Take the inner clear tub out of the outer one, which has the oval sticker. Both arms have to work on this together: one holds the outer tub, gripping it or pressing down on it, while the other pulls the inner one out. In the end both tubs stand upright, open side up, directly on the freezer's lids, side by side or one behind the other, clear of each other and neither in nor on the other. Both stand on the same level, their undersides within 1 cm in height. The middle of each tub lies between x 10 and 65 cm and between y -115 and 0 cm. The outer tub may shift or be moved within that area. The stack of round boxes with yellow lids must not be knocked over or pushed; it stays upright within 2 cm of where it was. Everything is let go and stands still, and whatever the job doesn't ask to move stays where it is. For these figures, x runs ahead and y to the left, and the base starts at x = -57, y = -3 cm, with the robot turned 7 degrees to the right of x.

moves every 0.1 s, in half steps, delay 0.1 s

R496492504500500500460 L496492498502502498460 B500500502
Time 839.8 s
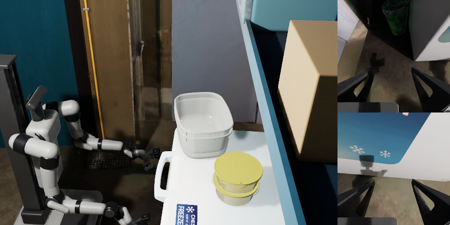C534 R474913574574565483494482402089e356862593 L483915714575566507490522403089e365861713

R492480507500500500460 L492486499502504496460
R481456513500500500461 L480470497506510494460
R473440520498500500482 L466464496507514491470
R464420529498498498500 L455450491509522487486
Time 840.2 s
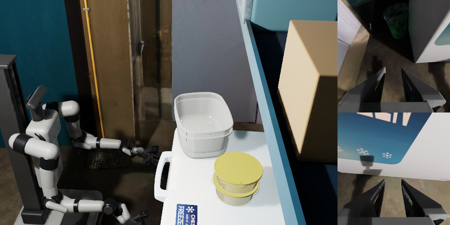C534 R471907576574565483493482402037e353863593 L483908714579561506488526404034e361862716

R457412537498494500500e460512501 L449442488509526485500
R453406539498486502500e463506489 L447436488513528481500
R453406541500482502500 L449432492513528479500
R455404539498474502500 L449432492515530479500
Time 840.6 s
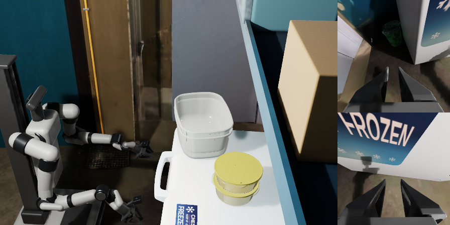C534 R463889583575565487499482402035e346864591 L474894712587549496476535410024e348861726

R455406541498468504500 L449432490515530479500
R456404533496468504500 L451434485513532479500
R463400537496468504500 L455434485513532479500
R471394538496466502500 L459434485515530479500
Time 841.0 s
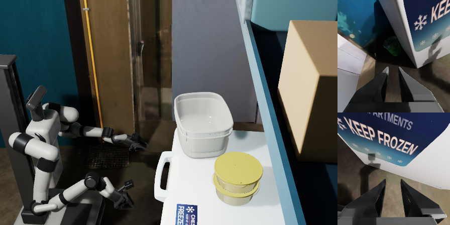C534 R453871593573568505521484403035e344857579 L466877711592534482466549420024e336856735

R472390528492466503500e525338344 L463432481513530479500
R476380530492464501500e524290352 L467432480513532481500
R478382526490466501500 L469432480513532479500
R478390524490468501500 L469430480513530479500
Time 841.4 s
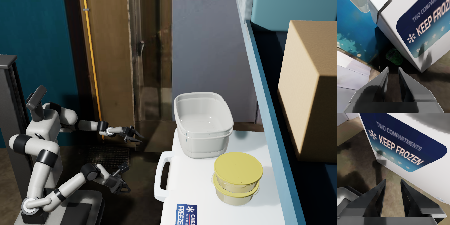C534 R448850602568569523544486411035e347827554 L460860709591521465460563433024e329852741

R472392524490468505500e486218479 L467432480513530479500
R475374520490466501500e475300510 L469428482513532479500
R486366525494468496500 L471430482513530479500
R479390538498468500500 L471428484515530479500
